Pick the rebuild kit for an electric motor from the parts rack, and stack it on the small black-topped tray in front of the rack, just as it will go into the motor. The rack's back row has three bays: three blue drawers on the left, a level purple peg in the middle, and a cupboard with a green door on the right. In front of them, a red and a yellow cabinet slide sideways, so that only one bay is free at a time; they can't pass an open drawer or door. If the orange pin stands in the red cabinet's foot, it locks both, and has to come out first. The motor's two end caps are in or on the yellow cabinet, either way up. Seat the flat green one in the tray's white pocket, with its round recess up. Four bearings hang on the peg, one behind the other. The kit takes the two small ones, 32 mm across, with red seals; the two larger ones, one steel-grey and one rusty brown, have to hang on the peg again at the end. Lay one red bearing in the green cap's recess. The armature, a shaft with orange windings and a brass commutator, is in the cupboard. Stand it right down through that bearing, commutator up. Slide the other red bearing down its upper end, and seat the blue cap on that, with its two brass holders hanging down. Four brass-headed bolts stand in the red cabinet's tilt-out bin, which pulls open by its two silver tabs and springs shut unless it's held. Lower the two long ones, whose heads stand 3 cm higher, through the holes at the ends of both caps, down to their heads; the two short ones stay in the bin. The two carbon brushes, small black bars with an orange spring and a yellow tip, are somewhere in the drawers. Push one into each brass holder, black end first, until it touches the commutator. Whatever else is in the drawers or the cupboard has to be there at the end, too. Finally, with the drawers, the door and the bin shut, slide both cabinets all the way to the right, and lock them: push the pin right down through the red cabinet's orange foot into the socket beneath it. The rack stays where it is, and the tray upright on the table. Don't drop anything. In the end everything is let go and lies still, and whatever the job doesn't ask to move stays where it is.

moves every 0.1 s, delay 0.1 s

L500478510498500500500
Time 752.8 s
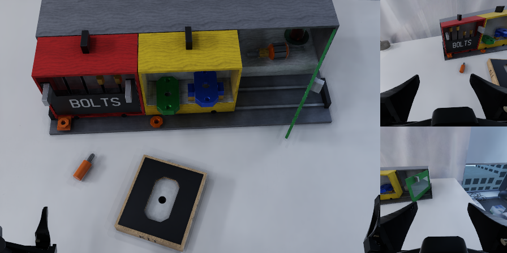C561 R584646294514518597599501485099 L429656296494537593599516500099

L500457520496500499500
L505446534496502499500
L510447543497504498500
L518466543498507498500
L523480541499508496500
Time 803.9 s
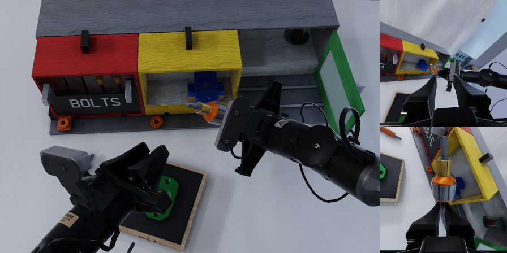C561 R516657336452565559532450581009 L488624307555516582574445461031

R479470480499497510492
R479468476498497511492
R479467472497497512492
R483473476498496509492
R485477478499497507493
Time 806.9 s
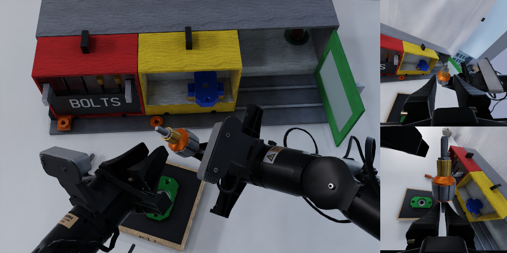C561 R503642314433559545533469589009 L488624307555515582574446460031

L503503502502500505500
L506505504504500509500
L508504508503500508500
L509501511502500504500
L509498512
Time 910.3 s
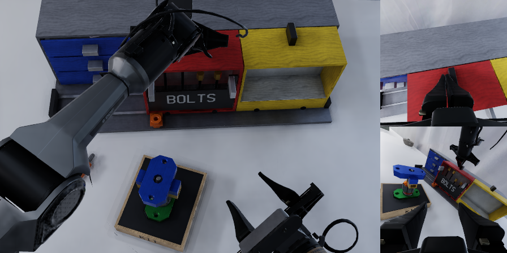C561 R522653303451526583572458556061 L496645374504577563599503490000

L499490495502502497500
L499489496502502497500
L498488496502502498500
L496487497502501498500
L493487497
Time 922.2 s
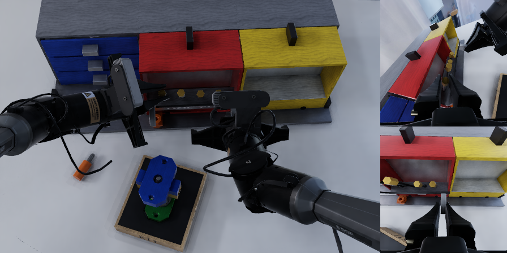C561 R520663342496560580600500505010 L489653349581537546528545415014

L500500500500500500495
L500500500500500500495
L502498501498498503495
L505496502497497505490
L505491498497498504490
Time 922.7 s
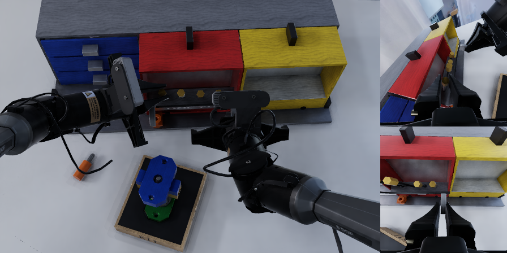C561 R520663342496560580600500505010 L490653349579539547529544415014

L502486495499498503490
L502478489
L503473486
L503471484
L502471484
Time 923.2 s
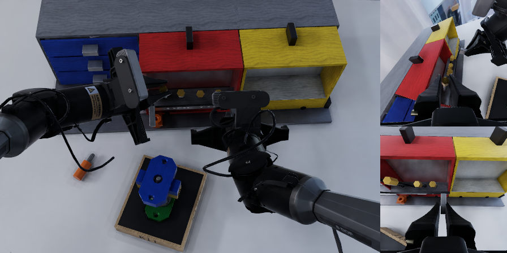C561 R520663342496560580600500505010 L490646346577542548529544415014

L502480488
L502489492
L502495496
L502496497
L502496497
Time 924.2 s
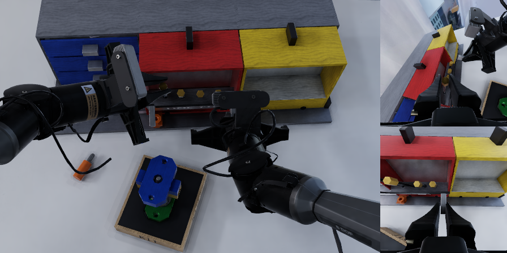C561 R520663342496560580600500505010 L491641344577541548529544415014

L503488497500492500490
L506476495500484499490
L506469492500478497490
L504467492500476495490
L502469492499476493490
L501470493499478491490
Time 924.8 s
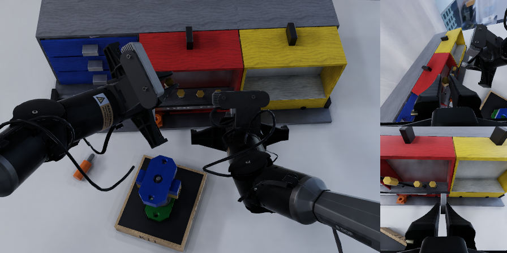C561 R520663342496560580600500505010 L494630340564539566549545426014

L501476492497480491490
L500481490496483492490
L498488484493484492490
L496491478491485493490
L493495469488486494490
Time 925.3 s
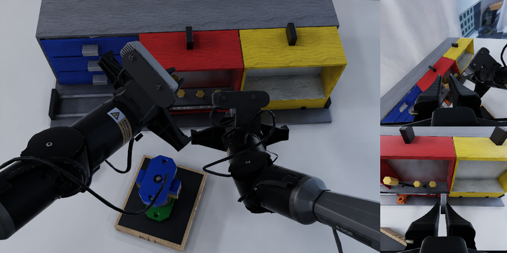C561 R520663342496560580600500505010 L495621333551536578571534438014

L491498462486487493490
L493498468488490494490
L491499468488492494490
L490500465487492494490
L489500462487492494490
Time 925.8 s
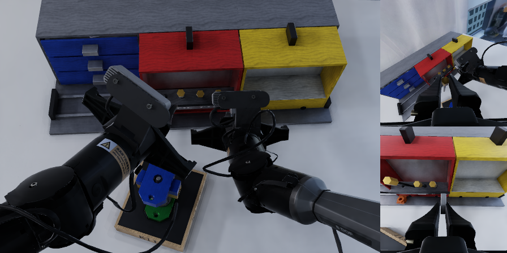C561 R520663342496560580600500505010 L492620318542546578582518445014

L488501464488493494490
L487501469489494495490
L488502475491496495490
L491503479492497496490
L493503483494497497490
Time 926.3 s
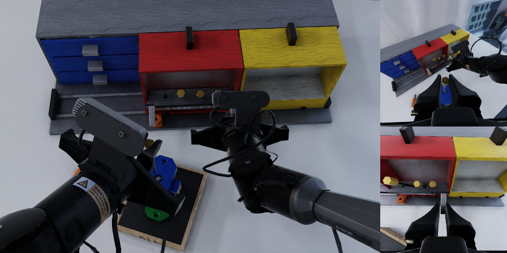C561 R520663342496560580600500505010 L487620305541554574586504450014

L495502487495498498490
L496501491496498499490
L498500495
L500500498
L501501500
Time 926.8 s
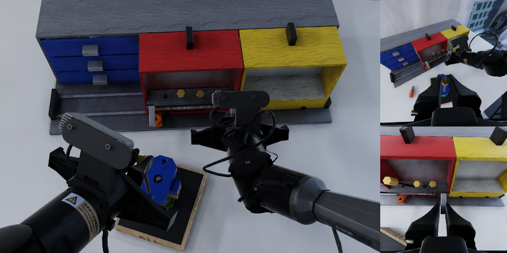C561 R520663342496560580600500505010 L485621301539557572588501452014

L502504500
L502506500
L502507501
L503505501
L504501502503502499490
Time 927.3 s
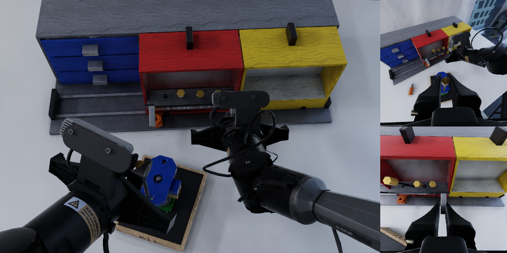C561 R520663342496560580600500505010 L484624301538558572588500453014

L504498502503502499490
L504496502503502499490
L503496502
L503497501
L503497501
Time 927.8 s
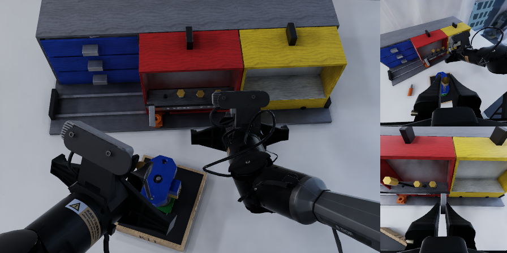C561 R520663342496560580600500505010 L485624301539557572588500452014

L502497501
L502498501
hold
hold
hold
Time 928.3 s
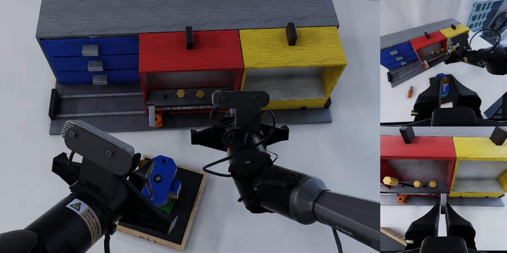C561 R520663342496560580600500505010 L485624301541556572587500451014

hold
L501503500500500502490
L501506500500500503490
L501509500
L500512500
L500513500
L501514500
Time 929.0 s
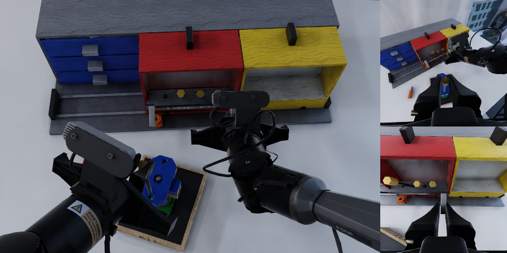C561 R520663342496560580600500505010 L485625301540556573587502451014

L502514500
L502513500
L502510500
L501508500
L501506500
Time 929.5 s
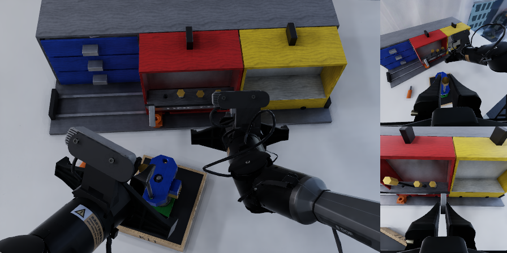C561 R520663342496560580600500505010 L485627301540555573587501451014

L501506500
L500506500
L500506500
L500505500
L501502500
hold
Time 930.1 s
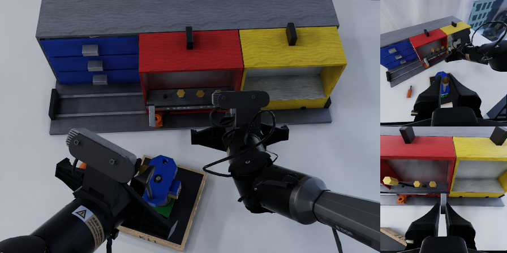C561 R520663342496560580600500505010 L485628301540556573587501451014

hold
hold
hold
L500511500
L500522500500500498490
L500533500
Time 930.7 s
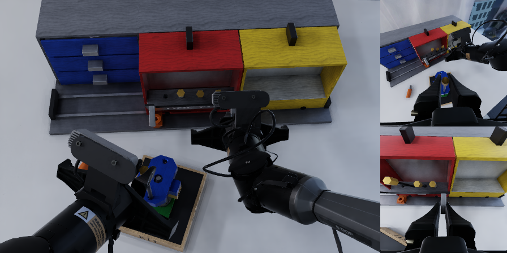C561 R520663342496560580600500505010 L485631301540556573587501451014

L501536500
L501526501
L500521501
L500520501
L499519501500499500490
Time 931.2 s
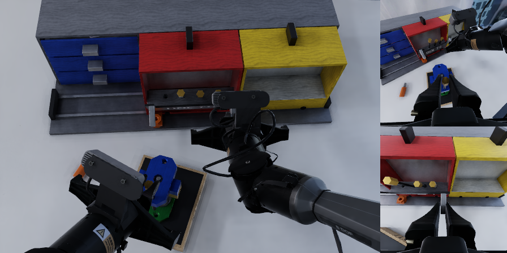C561 R520663342496560580600500505010 L486644301540556572587501450014

L499517501
L498510501
L499508501
L499508501
L499509500
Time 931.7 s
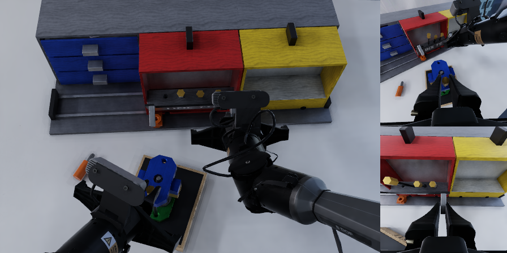C561 R520663342496560580600500505010 L486649301540556572587501451014

L498509500
L498509500
L499510500
L499507500
L499504501
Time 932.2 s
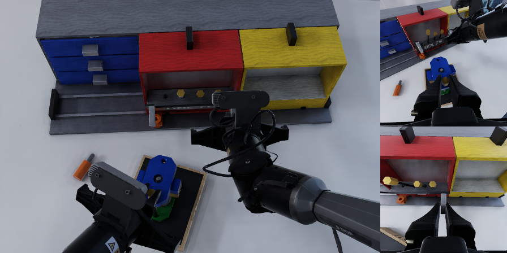C561 R520663342496560580600500505010 L486652301540556572587501451014

L499502501
hold
hold
hold
L499500500500499500514
L499500500500499500512
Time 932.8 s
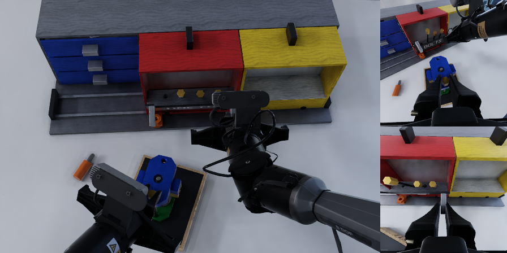C561 R520663342496560580600500505010 L486652301540556572587501451016

L498500501500499500508
L498500500
L499500500
hold
hold
hold
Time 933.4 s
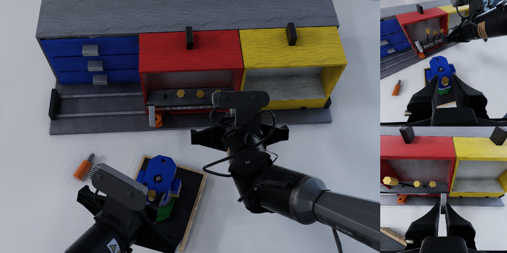C561 R520663342496560580600500505010 L486652301540556572587501451025

hold
hold
hold
L493492488
L486483476
L486484480
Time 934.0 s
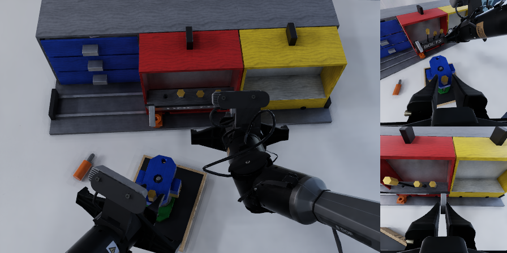C561 R520663342496560580600500505010 L485650298540556572587501451025

L489491491
L509484506502505502500
L525472515505512503500
L534475524507516504500
L536486528507517504500
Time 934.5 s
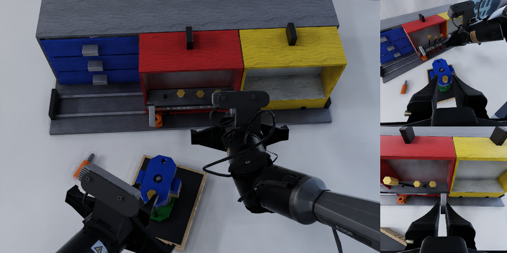C561 R520663342496560580600500505010 L487643300543554572584507446025

L532496527506515504500
L528498531506517505500
L524498535507520505500
L518497526506517504500
L511497524506518503505
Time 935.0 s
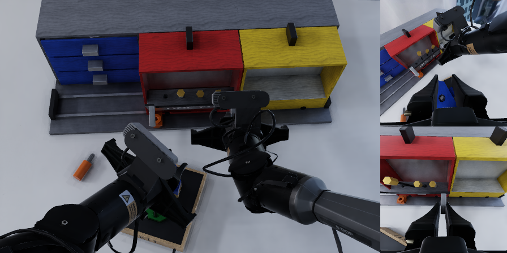C561 R520663342496560580600500505010 L496645314552554566570517431025

L506497526506519503505
L498496531508522504505
L494496530509524504500
L492496531511524503500
L491496532512523502500
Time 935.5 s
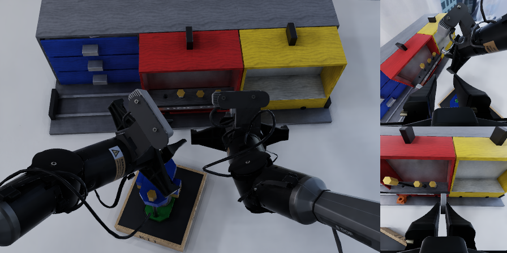C561 R520663342496560580600500505010 L494646327564553556549527417032

L494496532513520501500
L497496529512517500500
L499496525511513499500
L500495518508510498500
L502496514508508498500
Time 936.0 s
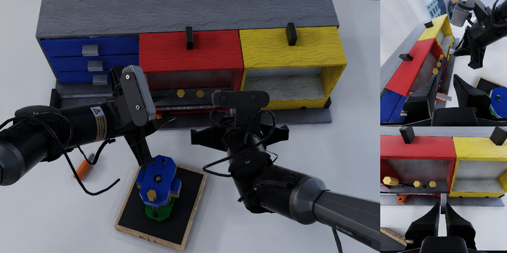C561 R520663342496560580600500505010 L491649339574548547530540413032

L503497512507506498500
L503498511507506498500
L502497510506505497500
L502496509506504497500
L502495508506504497500
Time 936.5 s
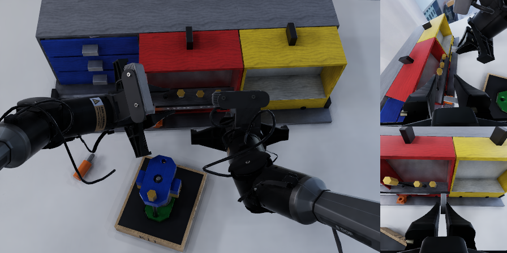C561 R520663342496560580600500505010 L491651343577546545523545414032

L502495508506504497500
L502495507505503497500
L502493505504502497500
L501491503503501497500
L501491502502501497500
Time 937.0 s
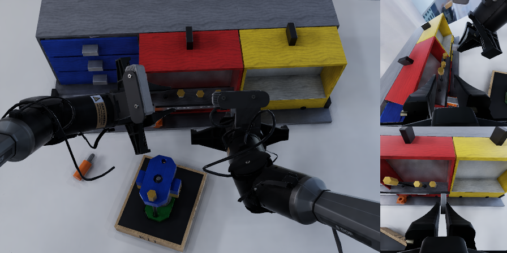C561 R520663342496560580600500505010 L492653344578544545521549415032

L501490502502501497500
L501490502501501497500
L501493502501501497500
L501495501
hold
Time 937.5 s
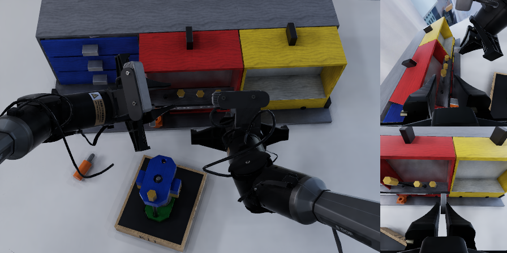C561 R520663342496560580600500505010 L492651345579542544521550416032

hold
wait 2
L505503503
L510505506500500499500
L512506506500501499500
L512506505
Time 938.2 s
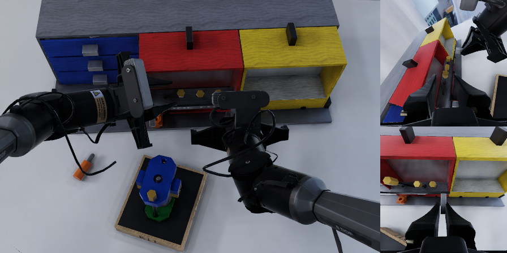C561 R520663342496560580600500505010 L494651347580540544522549416032

L510505504500501499500
L509504504
L508504504
L508503503
L506502503499501500500
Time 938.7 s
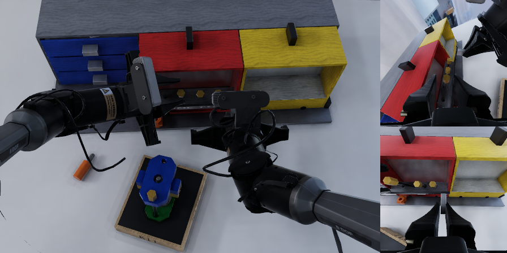C561 R520663342496560580600500505010 L497653349581539544522548415032

L502502503497501500500
L501502501497501500500
L501502498
L501502498
L500502498
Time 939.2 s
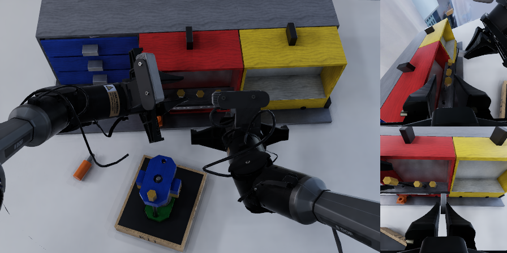C561 R520663342496560580600500505010 L497653350582539542523546414032

L500502498
L500502498
L500502498
L500501499
hold
